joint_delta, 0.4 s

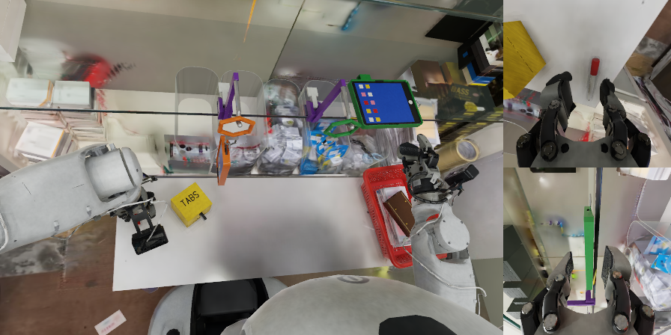R joints 71 71 -73 -116 24 4 2, 444 -395 248, 99 -9 -4, -4 0 -100, 42. L joints 5 -28 24 -103 138 -46 31, 314 295 65, -7 -10 -99, -37 93 -7, 37. Camera 139 197 855, 34 -23 -91, -7 -97 22

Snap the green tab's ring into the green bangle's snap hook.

R500500500500500500500501 L482493541472521492460499
